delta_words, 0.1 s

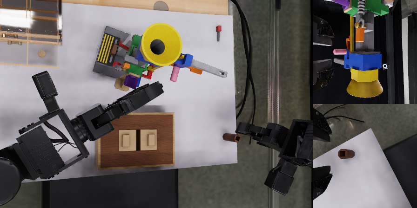R 521 742 -57, 1 100 1, -91 0 42, 47. L 175 568 55, 87 -2 49, 0 -100 -4, 28. Camera 876, 30 95 4, 95 -30 0

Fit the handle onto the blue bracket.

R left 5 down 22 near 11 tipnear 1 ccw 1 open 1 L right 0 close 1
